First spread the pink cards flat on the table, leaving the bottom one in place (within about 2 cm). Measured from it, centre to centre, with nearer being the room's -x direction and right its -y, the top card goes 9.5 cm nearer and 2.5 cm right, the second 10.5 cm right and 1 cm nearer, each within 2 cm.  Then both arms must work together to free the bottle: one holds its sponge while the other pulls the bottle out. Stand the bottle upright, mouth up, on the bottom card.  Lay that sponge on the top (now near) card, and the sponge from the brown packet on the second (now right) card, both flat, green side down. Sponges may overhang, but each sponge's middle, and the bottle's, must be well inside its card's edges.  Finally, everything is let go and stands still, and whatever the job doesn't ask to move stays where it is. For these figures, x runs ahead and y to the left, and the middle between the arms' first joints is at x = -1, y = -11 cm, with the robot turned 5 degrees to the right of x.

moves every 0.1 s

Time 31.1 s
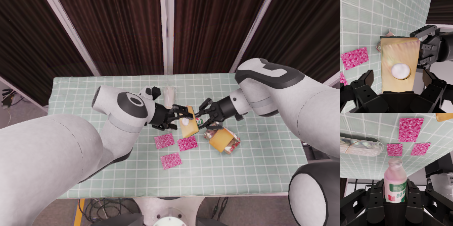C566 R524686324419554477527500404034e565571250 L513677319579562500561422517085e442559235

L517513506
L510507506
L505503505
L503500504
L502499503
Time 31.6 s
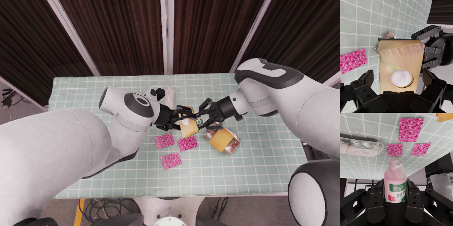C566 R523687324419554477527500404034e565571251 L516680320579561499561422517085e443560239

L502499502
L502499502
L502500502501500500460
L501500501501500500460
L500500501500500500460
L499500501500500500460
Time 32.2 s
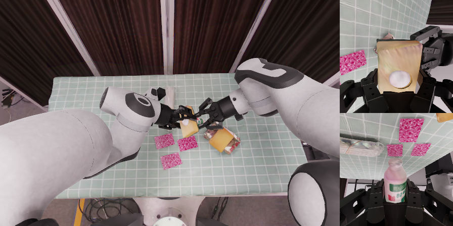C566 R524687324419554477527500404034e565571251 L516680321579562500561422516060e443560239

L499500500500500500460
R498499498 L500500499500500500460
R498499498 L500500499500500500460
R498499498 L500500499500500500460
R499499498 L500500499500500500460
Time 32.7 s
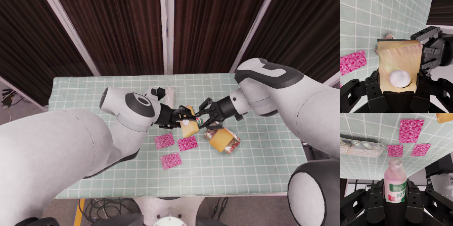C566 R524687324419554477527500404034e565571251 L516680321579562500561422516054e443560239

R499499499
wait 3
R504503500 L499498499
R509507501 L498497499
R513511502 L496495498
R518515504 L494494498
R521518505 L491492497
R524520506 L489489497
R527522507 L487488496
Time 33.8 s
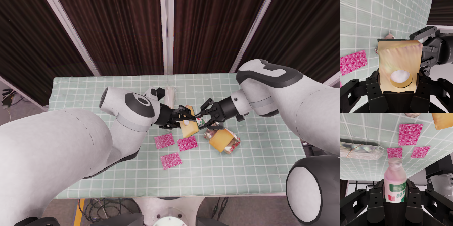C566 R526689325419553477526499403034e566573253 L516680321579562501561422517054e443560239

R530523507 L486486495
R532524507 L485485495
R534524507 L484483494
R535524507 L484483494
R535525507502498499490 L484484493
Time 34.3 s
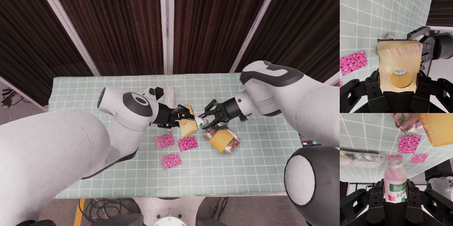C566 R532695326419553477526499404034e568576256 L514678322579561502560422517054e443560238

R524518505497501497490 L482483492
R510509503492504496490 L481485490
R496500501482509493490 L475486489498502503490
R488494499473513490490 L469486488497502504490
R482490497466516487490 L461489487496501507490
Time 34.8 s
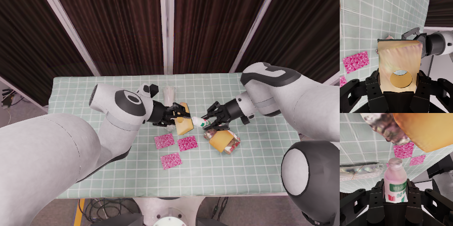C566 R533698326420554475515478404034e568578259 L509674322578562502561422515054e441558234

R479488495461517485490 L455493484496501510490
R479486493459519484490 L448502480495500516490
R481484492458520483490 L444510477494500520490
R482484492458520483490 L442516475494499523490
R483485492458520484490 L440520476495499525490
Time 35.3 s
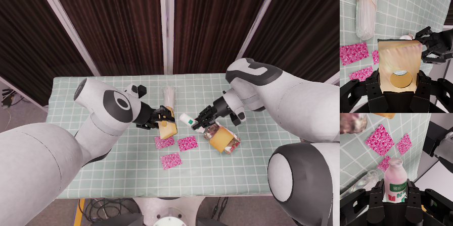C566 R522695324423554466484432428034e562578259 L493677318565576498575436517054e440557227

R483487492458520484490 L440522477496498526490
R483489493457521484490 L439522477496498527490
R483493494457521483490 L439522478496498527490
R482496495457521484490 L438522478496498528490
R480499497457521484490 L439522479497498527490
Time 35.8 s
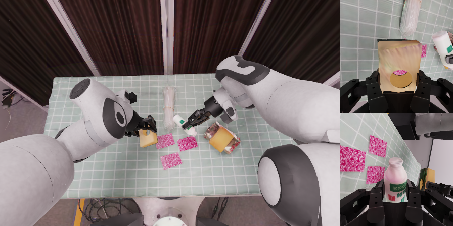C566 R514692320424550458457414474034e559578259 L476686312542591494590460519054e439556224

R479502498457522485490 L440522479497497527490
R478505499457522485490 L445520480497497525490
R478507499457523486490 L448518481498497524490
R479509500457523486490 L455515484499498520490
R479510500457522486490 L460513486499498518490
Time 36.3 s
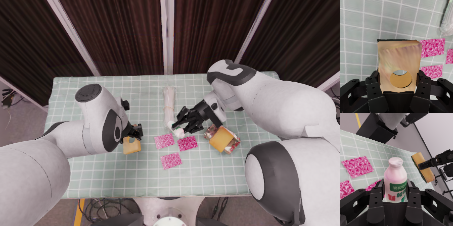C566 R504694317421542455440431540034e555582263 L458694306514599490597488520054e439556223

R479510500457522486490 L468510489499498514490
R478510500457522486490 L473508491500498512490
R478510500458522486490 L480505494500498509490
R479510499458522486490 L485504495501498507490
R482512499464519488490 L488503496501498505490
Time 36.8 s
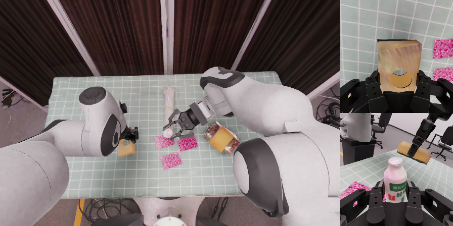C566 R494698316416533456448476582034e552586266 L453696305506599489598497520054e439556223

R486515499471516490490 L489502496501498504490
R492520499482510493490 L488502496500498504490
R496525501490507496490 L488502496500498504490
R500524503496505498490e490514509 L490501496500498504490
R501521505498504499490e490513508 L494500497501499503490
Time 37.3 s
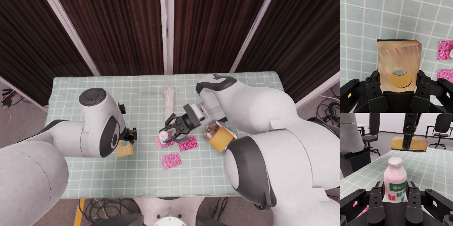C566 R490705314414530458455498589034e549590269 L451697304503599489598499522054e439556223

R502518506 L497499498
R501515506 L499498499
R502509507 L499498499
R502506508
R503506507
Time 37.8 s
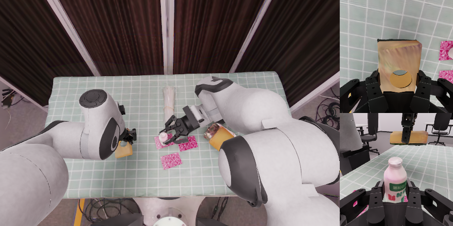C566 R490708314414530458456499590034e547592270 L450696303502599490598501522054e439556222

R503506507
R503506507
R503506507
R503506506
R503506504
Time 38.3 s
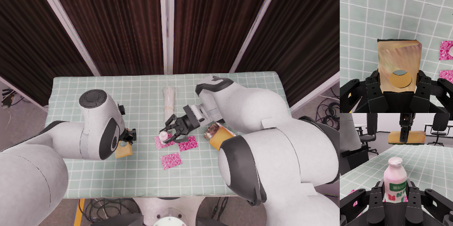C566 R490708315414530459457499590034e547592270 L450696303502600490598501522054e440556222

R502506502
R502506502
R502506501
R502506501
R501503501502500499540
R500501500502500499540
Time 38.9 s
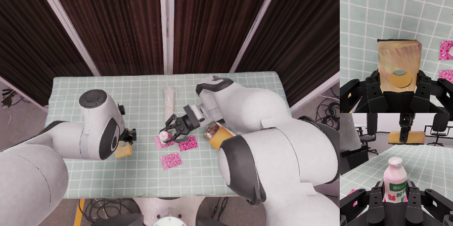C566 R490708315414530459457498590039e547593270 L450696303502600490598501522054e440556222

R500501500501500499540
R499499499501500499532
R508494504501500500527
R519490509501500500518
R536483516502498501516
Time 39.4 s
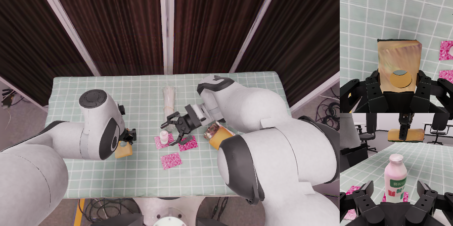C566 R493708317414531460457497590077e548593271 L450696303502600490598501522054e440556222

R551477520502495502507
R552476514508484507507e517512509
R547479508513475512500e515521514
R537486500518467515500
R527492496520462516500
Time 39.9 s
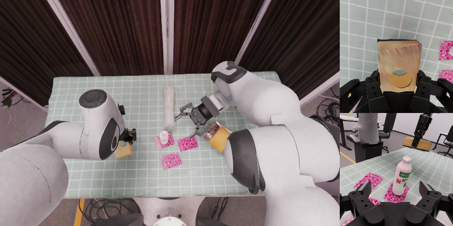C566 R510702321422531446439479577085e552597273 L450696303502600490598501522054e440556222

R524495494521459517500
R524494495521459517500
R525492497522459518500
R527490499522459518500
R529489499522460518500
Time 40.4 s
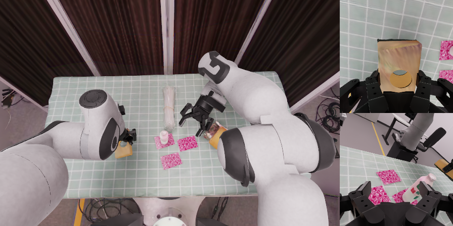C566 R518701318449536422419448528085e551604277 L450696303502599490598501522054e439556222

R529488500522460517500
R528488499522460517500
R527487498522459517500
R525485496523459517500
R524485497524460517500
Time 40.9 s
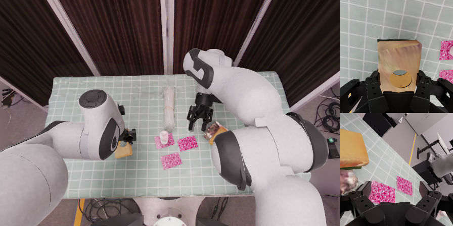C566 R528701319482552416434431472085e547602276 L450696303502599490598501522054e440556222

R524484495525461517500 L511502498
R524483491525461518500 L521505494499499499490
R525482487525461518500 L542510487
R525482484525460518500 L561515480499497499490
R525482481525460518500 L578520473500495499490
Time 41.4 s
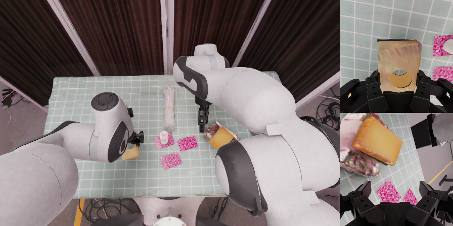C566 R535700322505574433475436427085e545587266 L460699301501599489598501520054e441556224

R524483479525460517500 L587523468500494499490
R523483478525460517500 L586524467499494499490
R523483477525459517500 L583523468499493499490
R522484477525459517500 L568525477499494498490
R523484477525459517500 L556528487499495499490
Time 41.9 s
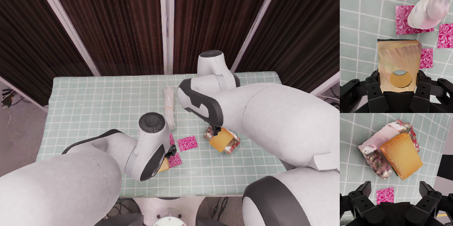C566 R542699322513592463529461413085e549570249 L489707290502599490597501523054e446558231

R523484477526460517500 L543531497499496499490
R523484478526460517500 L535535503498496499490
R525487477523464515500 L526531505498496499490
R525491477520469513500 L518527506498496499490
R523497477514480509500 L512522505499497499490
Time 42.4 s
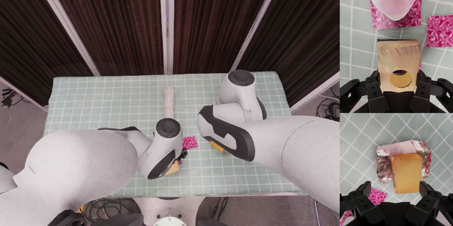C566 R550697320503600492570492429085e556561233 L498717290502599489597500525054e448564246

R522501480510488505500 L508517505
R514500483506494502500 L506511503
R507498487505496501500 L505505502
R501495490504498501500 L505501502
R500493491503499501500 L505499502
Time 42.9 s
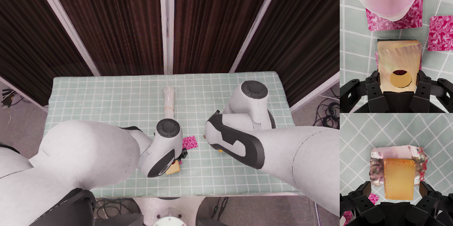C566 R555699318501600497575497434085e557560230 L499721290503599488597500525054e449566250

R500493491503499501500 L505499502
R500493491503499501500 L505499501
R500493491 L504499501
R500494492 L503500501
R500496495
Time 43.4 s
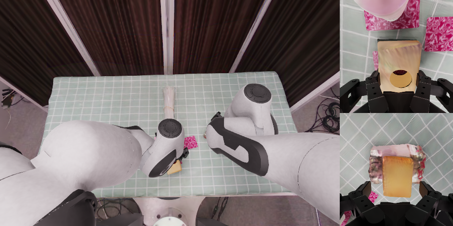C566 R555697316500600499576499435085e558559227 L500720291503599489596500526054e449566250

R500499498
hold
R499502502
R499503502
R500503502
R500503502
R500502503
R500502503
R500502503
R500502503
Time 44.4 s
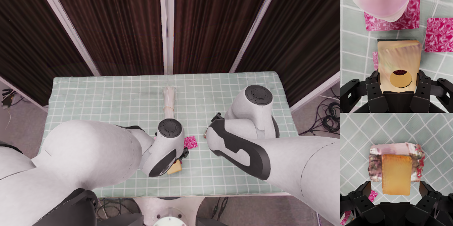C566 R555697315500600500576500435085e558558226 L500721291503599489596500527054e449566250

R500502503
R500501503
R500500503
R500500502
hold
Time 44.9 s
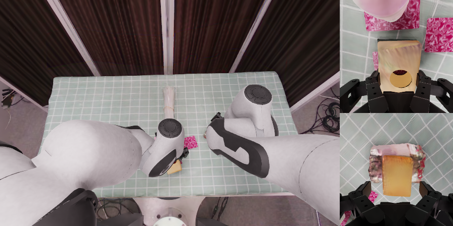C566 R555698315500600500576500435085e558559227 L500721291503599489596500527054e449566250

hold
hold
hold
R499508498500501500500 L500500499500500500531
R499517496500502500500 L500500499500500500531
R498527495500503500500 L500500499500500500531
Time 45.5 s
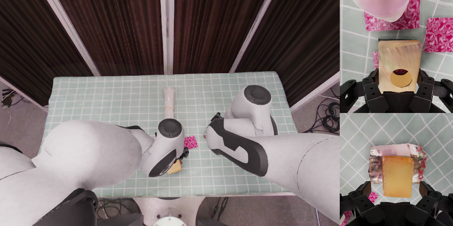C566 R555698316500600500576500435085e558559228 L500721291503599489596500527061e449566250

R498535493500503500500 L500500499500500500525
R498536493500503500500 L500488499500500500516
R498533494 L500476500500500500508
R497525495 L493456501
R497518496 L484438502
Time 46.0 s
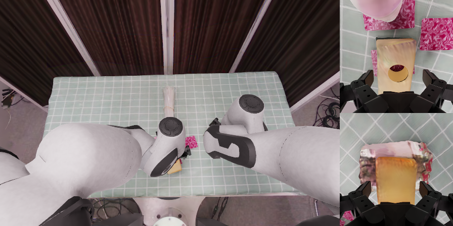C566 R555711314500600499575500433085e557563237 L501716291504599488596499527085e449565246

R497513497 L456435507
R497510498 L431438511
R497507498 L411448511
R497504498 L401457509
R497502499 L400462507
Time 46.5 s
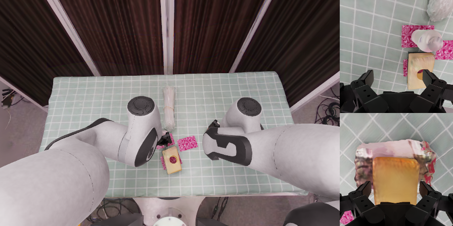C566 R555714314500600499574500433085e557564240 L477698300503599489596500527085e443557226

R497500499 L403464506
R497499499 L414467504
R497500499 L423469503
R498500498500501500460 L442475500
R499500498500501500460 L456480497
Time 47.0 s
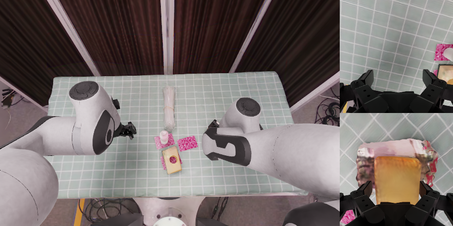C566 R554714314500600500574500433077e557564240 L447688305503599490596500528085e440555216

R500500498500500500460 L476487495
R500500498500500500460 L489491494
R500500498500500500460 L496493493
R500500498500500500460 L498494493
R500500498500500500460 L498494493
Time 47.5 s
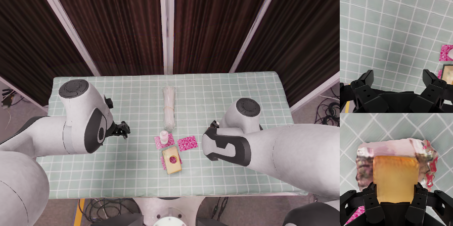C566 R554714314500600500574500432055e557564240 L443686305503599489596500527085e439555214

R500499498500500500460 L498494495
L498495497
L498497498
hold
hold
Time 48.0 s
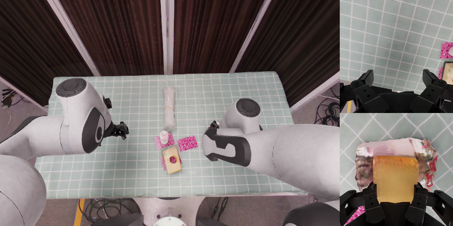C566 R554714314500600500574500432055e557564240 L442684304503599489596500527085e440555212

L501502499
L502502499
L502502499
L502502500
L501502500
L501502500
L501502500
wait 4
R500489501
R500478501
R497465500500505500490
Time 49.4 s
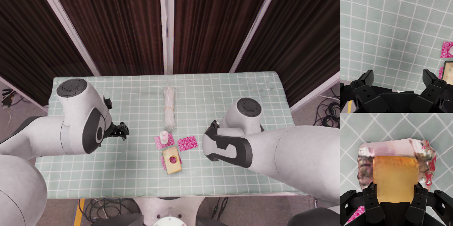C566 R554712314499600500573501432055e557563238 L443685303503599488596500526085e440555213

R494455498499509500490
R485463496499521499490
R477475495499532499490
R471490493498539499490
R468501493497543499490
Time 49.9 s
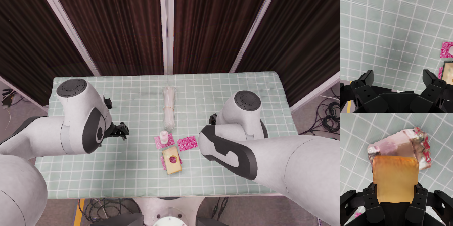C566 R547701314498600502546502411055e556559229 L443685303503599488596500527085e440555213

R469506494497545499490
R469508496498546499490
R470509498498546499490
R470510499498546499490
R470511501498546499490
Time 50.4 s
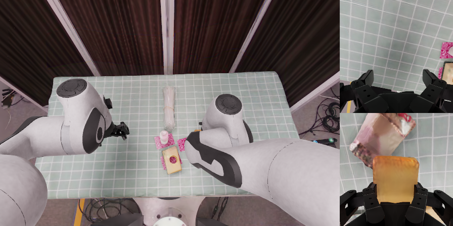C566 R534702311498600501487500401055e553560229 L443685304503599489596500527085e440555213

R469512503498546499490
R470516506499541499490
R471519508499536499490
R475526511500524499490
R479532513500515499490
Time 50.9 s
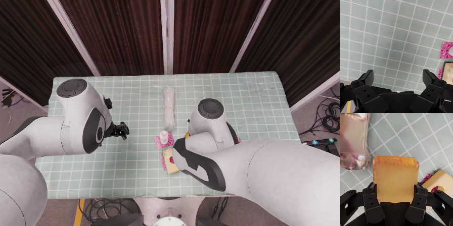C566 R524706309499600500445499417055e549561232 L443685304503599489596500527085e440555213

R483537514500508499490
R485540514500504499490
R488535513
R490530513
R493525512
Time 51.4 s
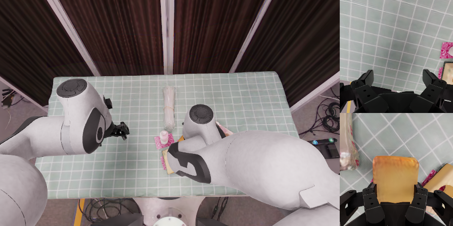C566 R520716309499600500440500420055e545566240 L443685304503599489596500527085e440555213

R494521512
R495520512
R495519511
R495516511
R495513510
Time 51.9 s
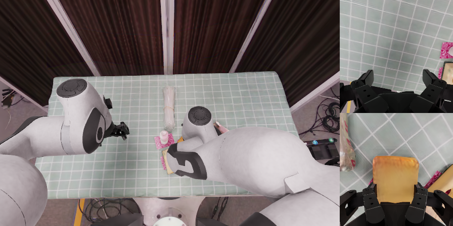C566 R520720310500600500440500420055e543568244 L443685304503599489596500527085e440555213

R495510510
R496509510
R496508510500500500530
R496508510500500500530
R496508508500500500530
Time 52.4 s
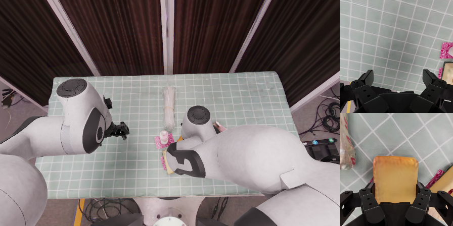C566 R519721311500600500440500420067e543569245 L443685304503599489596500527085e440555213

R497506506500500500522
R498504503500500500514
R499501501500500500505
hold
R501498499
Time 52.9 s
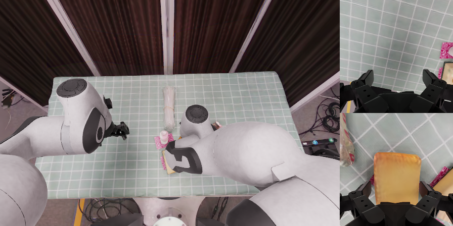C566 R518723313500600500440500420085e542570246 L443685304503599489596500527085e440555213

R501498499
R501498499
R501498499
R501498499
R501498499
R502485499
R503473498
R510452497
R518436493
R532429489
R543428485
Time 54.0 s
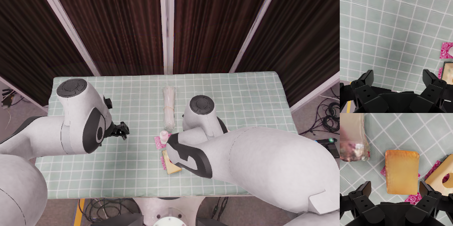C566 R521707315499600502439501421085e546564237 L443685304503599489596500527085e440555213

R544441483
R541455482498497499500
R529474483498497498500
R519488485498497498500
R512497487498497498500
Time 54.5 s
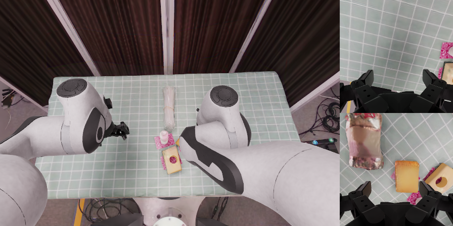C566 R530694313498600502438500421085e554558224 L443685304503599489596500527085e440555213

R509500489497496498500
R509500491498496498500
R509499492498497498500
R508499493498498498500
R507498495
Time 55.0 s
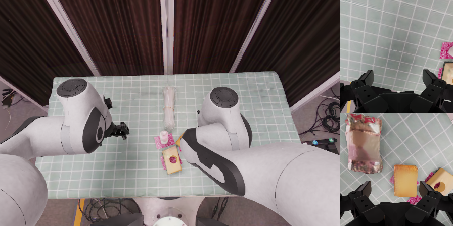C566 R532694311500600500440500420085e554558223 L443685304503599489596500527085e440555213

R504497497
R501498499
hold
hold
hold
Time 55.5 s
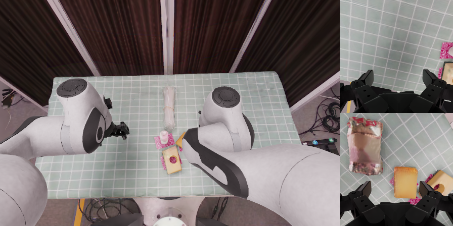C566 R533693311500600500441500420085e554558222 L443685304503599489596500527085e440555213

hold
hold
hold
hold
hold
